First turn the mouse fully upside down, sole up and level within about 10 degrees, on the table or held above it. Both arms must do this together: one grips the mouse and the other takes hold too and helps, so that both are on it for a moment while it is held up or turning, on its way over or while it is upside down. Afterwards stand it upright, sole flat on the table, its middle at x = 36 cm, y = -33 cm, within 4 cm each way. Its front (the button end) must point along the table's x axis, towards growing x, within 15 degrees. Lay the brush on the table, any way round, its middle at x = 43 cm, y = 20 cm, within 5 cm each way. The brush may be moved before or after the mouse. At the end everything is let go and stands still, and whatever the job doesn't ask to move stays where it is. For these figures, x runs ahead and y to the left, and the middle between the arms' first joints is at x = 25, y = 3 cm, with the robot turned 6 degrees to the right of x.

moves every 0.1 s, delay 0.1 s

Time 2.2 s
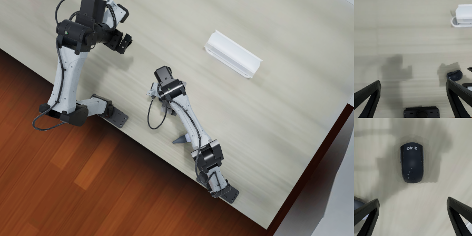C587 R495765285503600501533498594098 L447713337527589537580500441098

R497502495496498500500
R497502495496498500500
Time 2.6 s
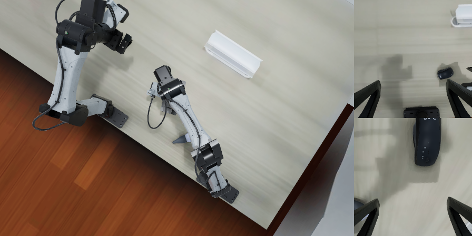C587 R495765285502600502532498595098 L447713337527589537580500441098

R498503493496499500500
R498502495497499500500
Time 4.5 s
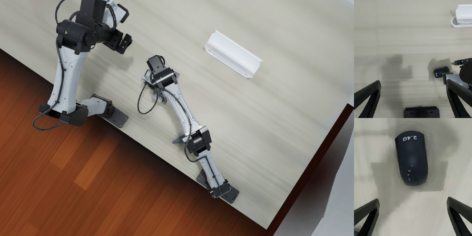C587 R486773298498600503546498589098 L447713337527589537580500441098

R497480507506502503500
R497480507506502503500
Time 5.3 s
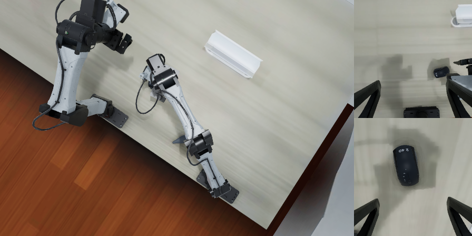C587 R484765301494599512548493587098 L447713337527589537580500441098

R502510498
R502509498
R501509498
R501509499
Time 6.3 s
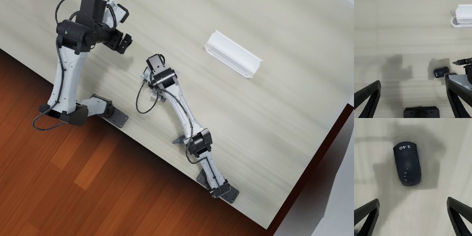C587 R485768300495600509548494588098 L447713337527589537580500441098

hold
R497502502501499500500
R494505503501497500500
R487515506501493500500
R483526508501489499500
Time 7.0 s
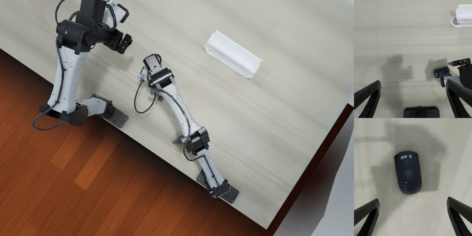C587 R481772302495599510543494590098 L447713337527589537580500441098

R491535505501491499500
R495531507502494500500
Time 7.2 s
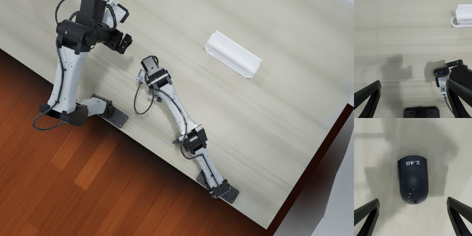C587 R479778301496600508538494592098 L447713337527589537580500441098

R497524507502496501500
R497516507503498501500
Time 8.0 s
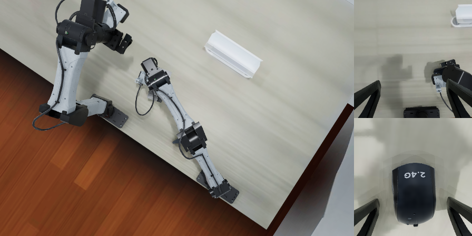C587 R478785303496600509536493593098 L447713337527589537580500441098

R500502501
R501502500
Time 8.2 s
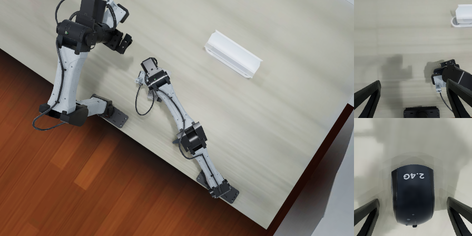C587 R478785303496599510535493593098 L447713337527589537580500441098

hold
hold
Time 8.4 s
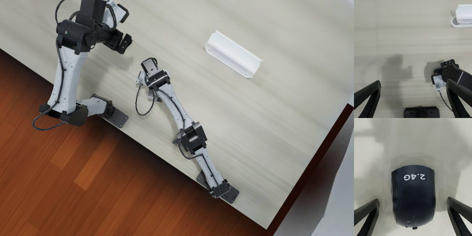C587 R478786303496599509534493594098 L447713337527589537580500441098

hold
hold
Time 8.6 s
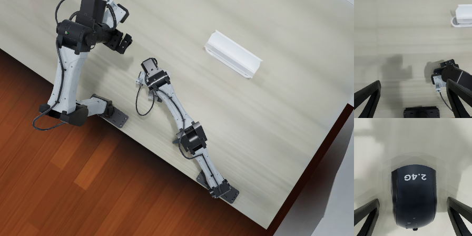C587 R478786303496599509534493594098 L447713337527589537580500441098

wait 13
R500499500500500501460
R500499500500500501460
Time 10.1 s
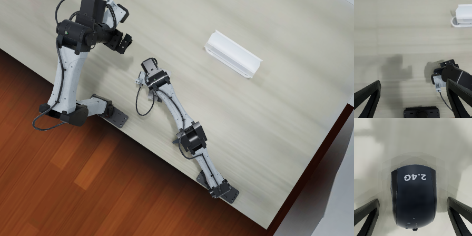C587 R478787303496599509534493594089 L447713337527589537580500441098

R499498501500500501460
R498496502501500501460
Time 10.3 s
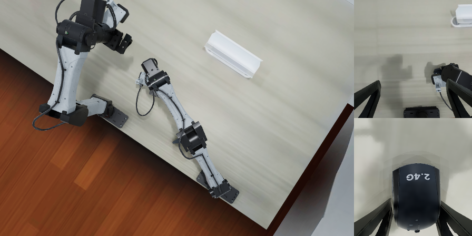C587 R478787302496600508534493594056 L447713337527589537580500441098

R498496502501500501460
R499496502501500501460
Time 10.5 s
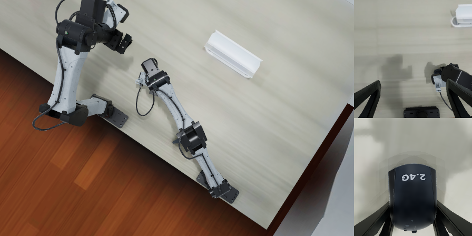C587 R478787302496600508534493594052 L447713337527589537580500441098

R499496502501500501460
R499489502 L504501498499500497500
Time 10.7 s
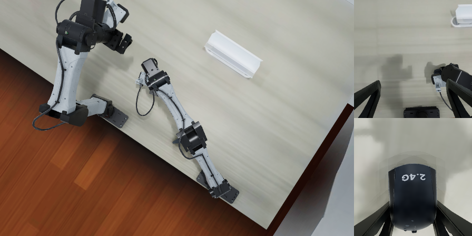C587 R478787302496600508534493594052 L447713337527589537580500441098

R499483501 L508502496497499495500
R502468500506499500490 L519506489494498487500
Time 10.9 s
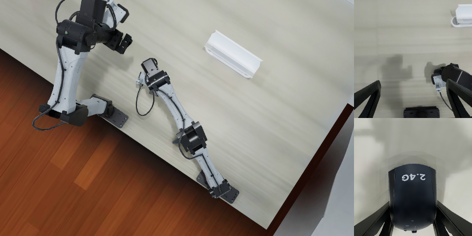C587 R478786303496599509534493594052 L447713337527589536581500441098

R506460497510497499490 L529507484491496479500
R514449496521494497490 L541508477488495471500
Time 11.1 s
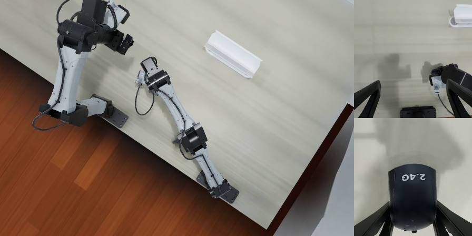C587 R478782302495599511534491594052 L448715336530589533581494442098

R516439503534491498490 L550504475487494465500
R518437508543489499490 L556502474486493461500
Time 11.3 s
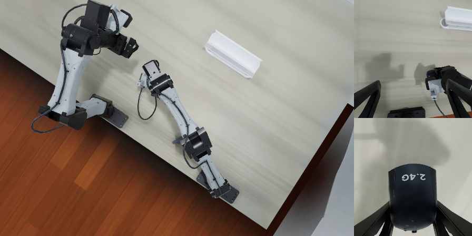C587 R481777300497599514533488594052 L452718333537588529582484445098

R517437517548488500490 L558500475485492459500
R521442522550488499490 L559497477485492458500
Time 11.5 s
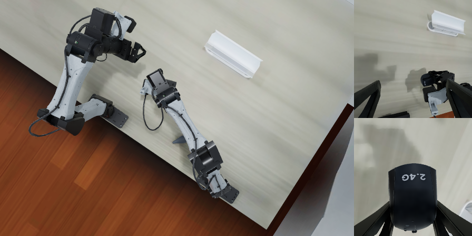C587 R487766296496594534526468591052 L461722326552582523579463451098

R525446522551488498490 L559493478485491457500
R531447520551489498490 L559490479485491457500
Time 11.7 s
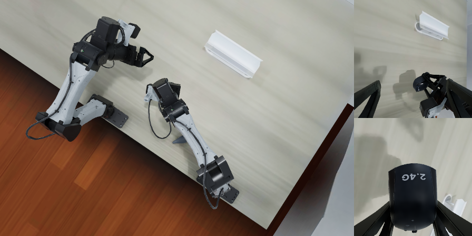C587 R490760295494588548521454586052 L466725323562576519575450457098

R535443520552489499490 L559486480485491456500
R538439520554489499490 L558482482485491456500
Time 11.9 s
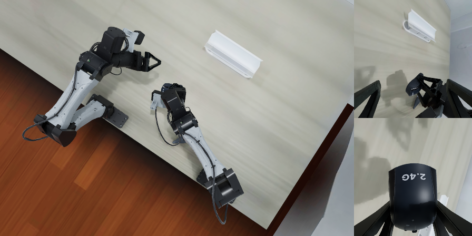C587 R497755293490573567512434574052 L476729316576563515564431468098

R538436517555489499490 L558479484485490455500
R536435513554487500490 L556474485486490455500
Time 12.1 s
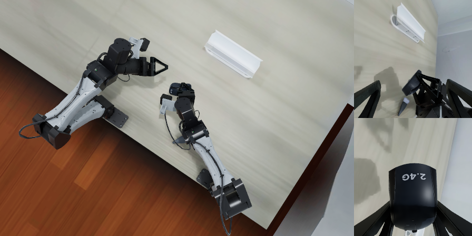C587 R506750294488558581509419559052 L484733311585551513553418477098

R534433508554486500490 L552470488487488455500
R527434505550486500490 L547464491489487457500
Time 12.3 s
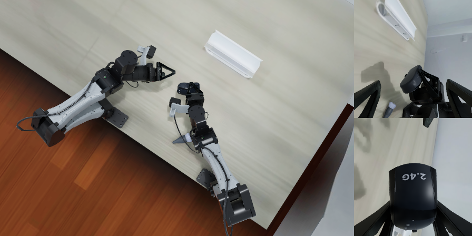C587 R514746295485540590506409542052 L492736306592539511540409487098

R520436501546486499490 L543462493490487459500
R509443499538488499490 L539461494495489467500
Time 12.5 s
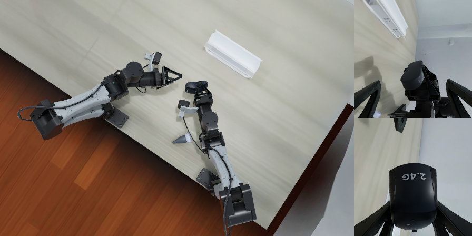C587 R521741296481523595504403524052 L500738302596527512528404495098

R503455497530490499490 L536461494499490474500
R498472497520492500490 L531462494501492480500
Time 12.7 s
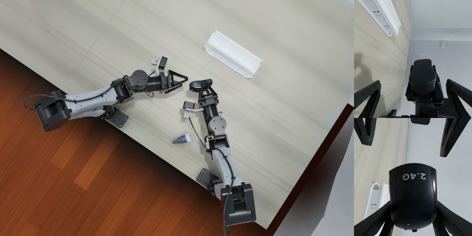C587 R523733296477507597503400508052 L507738299597518514518402500098

R497485497512495500490 L527467494502493485500
R497492497508497500490 L523469497502494487500
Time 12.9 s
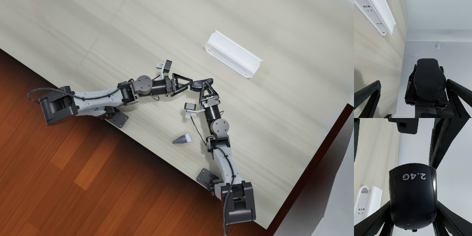C587 R523730296474500597503400501052 L511738297598514515514401500098

R494494497506496500490 L521473495502496489500
R493497497505497500490 L515478496502497491500
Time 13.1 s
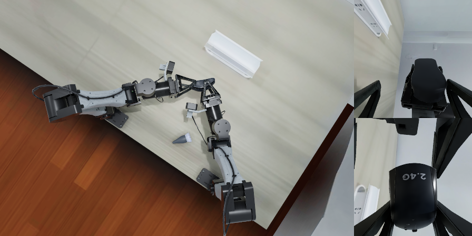C587 R525729296475498597503400498052 L514736296598511518511401500098

R495498498504498500490 L511479500501497492500
R496497499504498501490 L507480502501497493500
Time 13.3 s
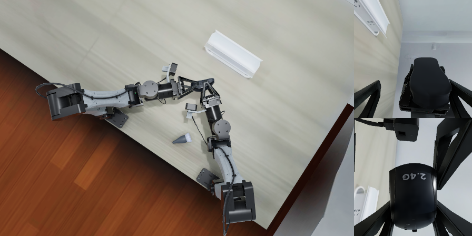C587 R524728296473497596503400497052 L517735294598509518510400499098

R498497499503499501490 L505479502501498493500
R499497499 L504480501501499493500
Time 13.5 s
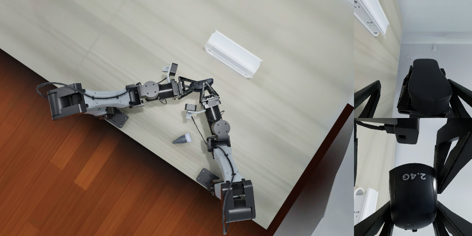C587 R523728295472495596503400496052 L517735294598509520509400499098

R500498500 L504481501501499493500
L504481501501499493500
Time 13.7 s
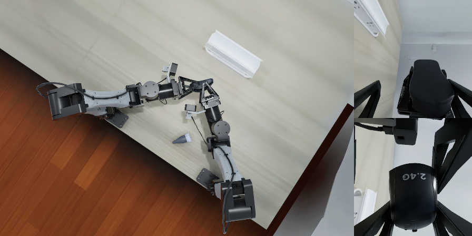C587 R523728295471493596503400494052 L517735294598509520509400499098

L504481501501499494500
L504484501501500495500
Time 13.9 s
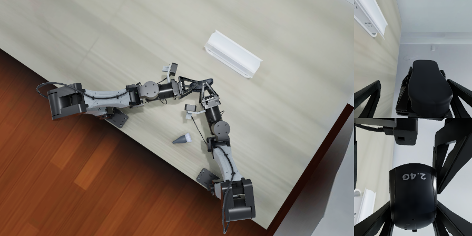C587 R523728295471493596503400494052 L518734294598507520507400499098

L502489500501500496500
L501496500
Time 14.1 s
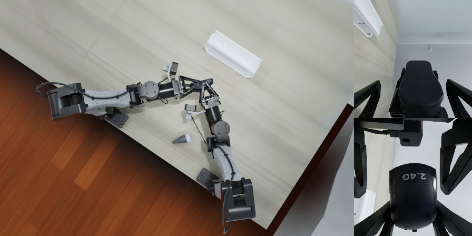C587 R523728295471493596503400494052 L518731295598504521504400498098

hold
hold
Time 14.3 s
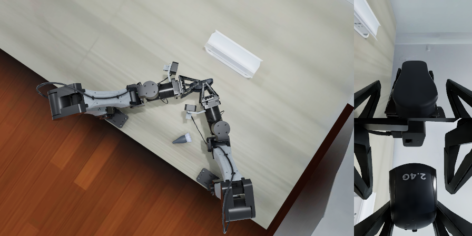C587 R523728295471493596504400494052 L519730295598502521503400498098

hold
hold
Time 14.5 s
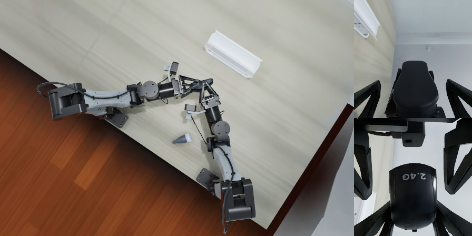C587 R523728295471493596504400494052 L519730295598502521503400498098

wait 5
L499501500500500501460
L500502500500500501460
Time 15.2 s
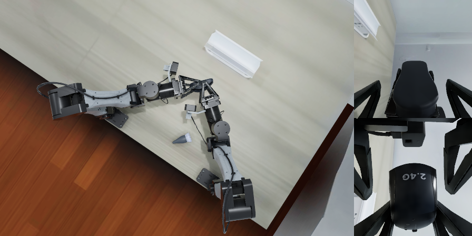C587 R523728295471493596504400494052 L519730295598502521503400498088

L500502500500500501460
L500501500500500501460
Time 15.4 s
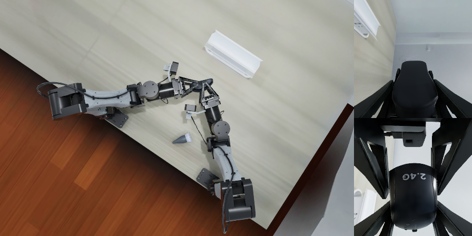C587 R523728295471494596504400494052 L519730295598502521503400498056

L500502500500500501460
L500502500500500501460
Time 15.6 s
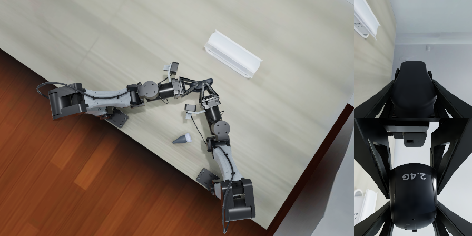C587 R523728295471494596504400495052 L519730295598502521502400498053

L500502500500500501460
hold
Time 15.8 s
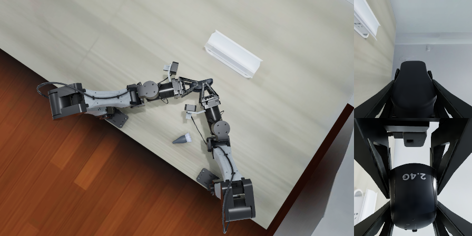C587 R523728295471494596504400495052 L519730295598502521503400498053

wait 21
R500499499501500499523
R500498499501500499523
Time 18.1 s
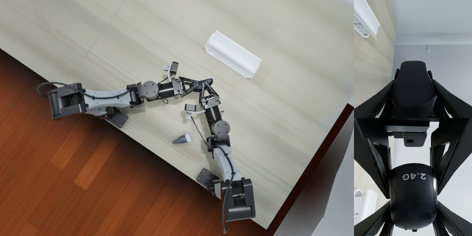C587 R523728295471494596504400495052 L519730295598502521503400498053

R500498499501500499521
L500494500
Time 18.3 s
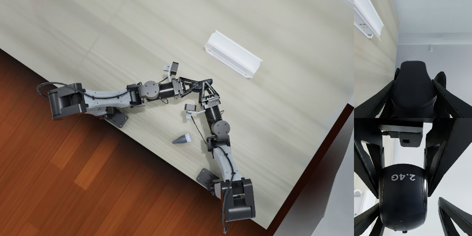C587 R523728295471493596504400494073 L519732295598505521506400498053

L500493500500500497490
L500493500500500497490
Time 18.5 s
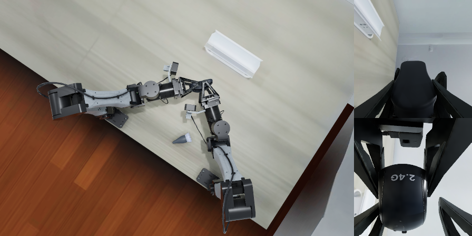C587 R523728295471493595503400494074 L519732295598505521506400498053

L500494500500500497490
R501501499500500500524 L498494507500500497490
R501501499500500500524 L497494515500500497490
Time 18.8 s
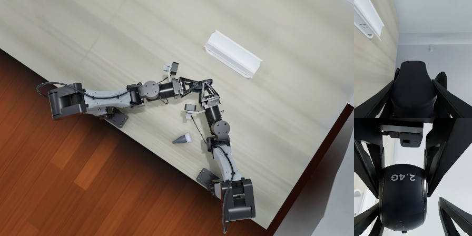C587 R523727295471493595503400494079 L519732295598505521506400498053

R501502499499500501513 L494494527511501499490
R501504500 L492494537523501502490
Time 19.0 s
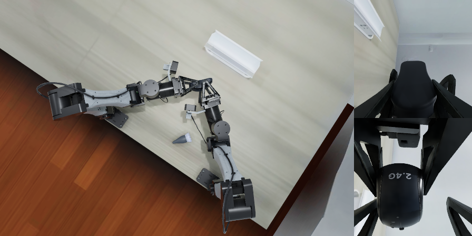C587 R523727295471492595503400493097 L518732296598505521506400498053

R501505500 L493493534545503506490
R501504500 L496492526562505510490
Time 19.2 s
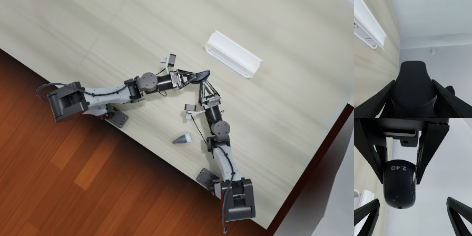C587 R523727295471492595503400492098 L516732303597506524508401492053

R501504500494500512500 L500489515575506512490
R501505500490499523500 L501485511582507513490
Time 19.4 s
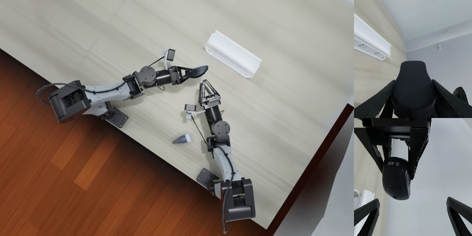C587 R523727295471492595503400492098 L515733309597507525515406469053

R501504500484498544500 L502484505583506512490
R501504500479497560500 L502483502583505511490
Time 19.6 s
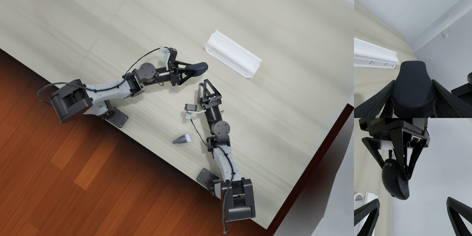C587 R523727295471492595516401497098 L514733312597507523521432430053

R501504500475497572500 L503485500568504509490
R500505500473497578500 L502485501554503505490
